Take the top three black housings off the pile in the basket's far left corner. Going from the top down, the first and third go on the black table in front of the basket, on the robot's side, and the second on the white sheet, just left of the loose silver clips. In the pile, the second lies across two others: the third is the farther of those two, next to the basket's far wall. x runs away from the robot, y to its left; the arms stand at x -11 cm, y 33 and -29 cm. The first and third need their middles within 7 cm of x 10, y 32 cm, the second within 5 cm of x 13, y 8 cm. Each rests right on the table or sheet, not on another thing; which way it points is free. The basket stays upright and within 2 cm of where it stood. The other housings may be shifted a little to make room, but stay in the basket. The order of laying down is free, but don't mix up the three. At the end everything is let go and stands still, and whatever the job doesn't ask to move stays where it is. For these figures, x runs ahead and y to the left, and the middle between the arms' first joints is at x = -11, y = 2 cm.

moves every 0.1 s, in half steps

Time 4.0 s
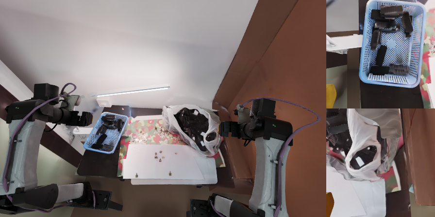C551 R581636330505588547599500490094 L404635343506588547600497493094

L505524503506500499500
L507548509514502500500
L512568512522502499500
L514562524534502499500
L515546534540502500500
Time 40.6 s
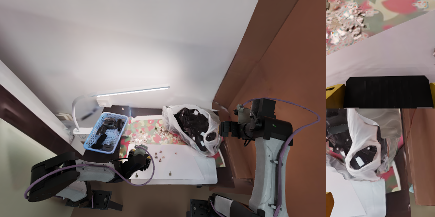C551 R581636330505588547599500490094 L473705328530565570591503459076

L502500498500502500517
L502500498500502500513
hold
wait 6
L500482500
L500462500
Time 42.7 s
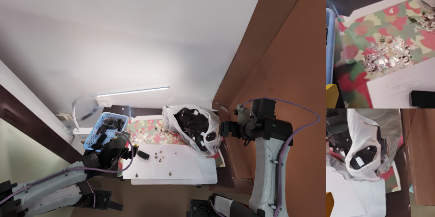C551 R581636330505588547599500490094 L454680335527560575594500466090

L423494525500498500500
L442496516
L448500515500504502492
L444506520501504504492
L427506528503498506494
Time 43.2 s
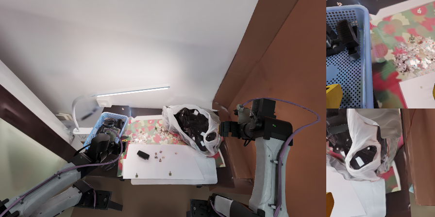C551 R581636330505588547599500490094 L439680341522560577596501473083

L449498523505502503500
L455494526506504503492
L452492533509504505492
L435498539511498507492
L452498533509500505500
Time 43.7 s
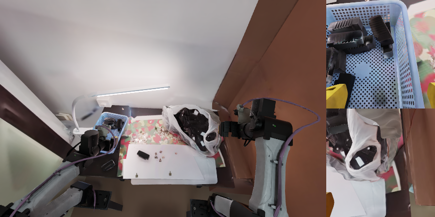C551 R581636330505588547599500490094 L424682346513561578598506480073

L459500538509502505489
L456498549509502505490
L446500558509500505494
L459492550509502505500
L482482557512506502500
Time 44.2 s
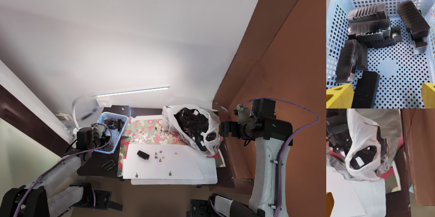C551 R581636330505588547599500490094 L413690352506565576598510484062

L497472563514508500500
L497472567514506498500
L494472561512502498500
L495472553512502498500
L494470547512502498500
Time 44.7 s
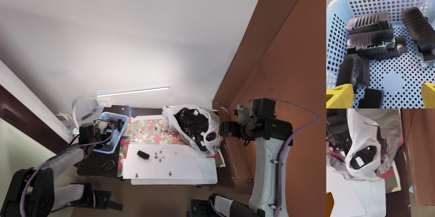C551 R581636330505588547599500490094 L412691359507565576598511482062

L494472541512502498500
L493474539510502499500
L495476539510502499500
L495476539510502497500
L497476535510502497500
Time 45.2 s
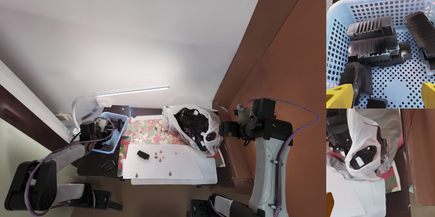C551 R581636330505588547599500490094 L412692363506565575598511482062

L496474529510500497500
L497472525510502499500
L497472523510502499500
L497472523510502497500
L497472523510500497500
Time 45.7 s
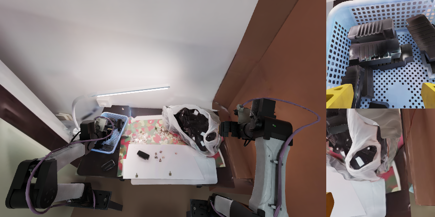C551 R581636330505588547599500490094 L411692364507565576598511482062

L499476520508500497500
L500486512
L501496504
hold
hold
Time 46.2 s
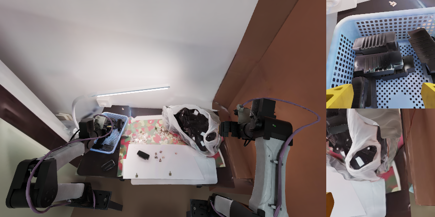C551 R581636330505588547599500490094 L411689367508562578598511482062

hold
L502508526
L504514554496500501500
L506516572494500501500
L507510568
L508504555498500500500
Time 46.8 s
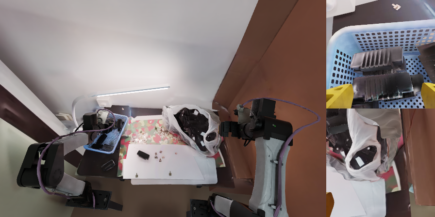C551 R581636330505588547599500490094 L411692376508565576598510482062

L504502532
L506504525
L507508519
L507512519
L506512517494498501500
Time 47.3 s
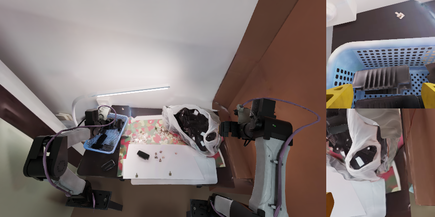C551 R581636330505588547599500490094 L411692383508565576598510482062

L508510515
L508508515
L510512511494498501500
L507514509494498501500
L506514503494498501500
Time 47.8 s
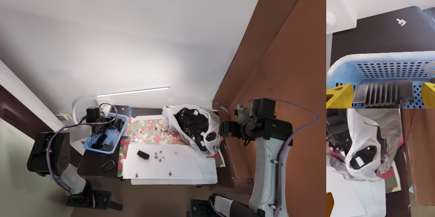C551 R581636330505588547599500490094 L411692387508564576598510482062

L506514497494498501500
L507512495494498501500
L507510495494498501500
L507510495494498501500
L507512493494500501500
L505512493494500501500
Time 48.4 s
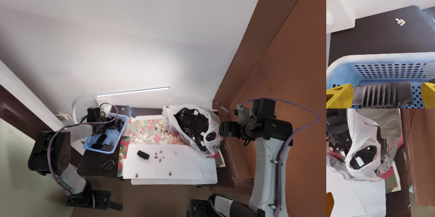C551 R581636330505588547599500490094 L412693387508565575598510482062

L501510494
L499506496
hold
hold
hold
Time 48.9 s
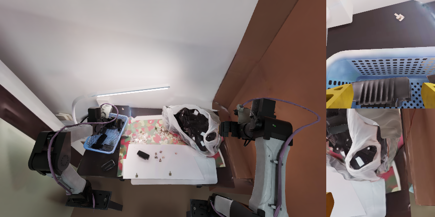C551 R581636330505588547599500490094 L412694387508567574598509482062

hold
L500506500498500500500
L502512500
L500518500496500501500
L500520498
L500518498496500501500
L500516498496500501500
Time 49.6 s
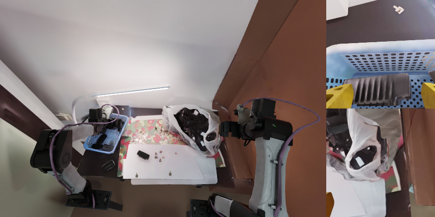C551 R581636330505588547599500490094 L412697386508569572598509481062

L500512500
L500508500
L500508498
L500508498
L500508498
L500508498
L500508498
L499508496
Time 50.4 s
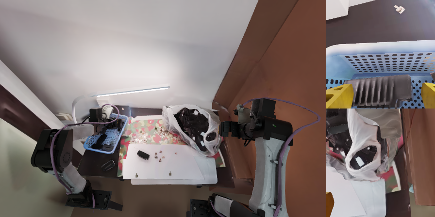C551 R581636330505588547599500490094 L412698387507569572598509482062

L499508496
L499508496
L499508494
L499508494
L499508494
L499508494
L499506494
L499506494
L499506494
L499506494
L499506494
L499506494
L499506494
L499506494
L499506494
L499506496
L499506496
L499506496
L503506495
L507506495
L513506494498502498500
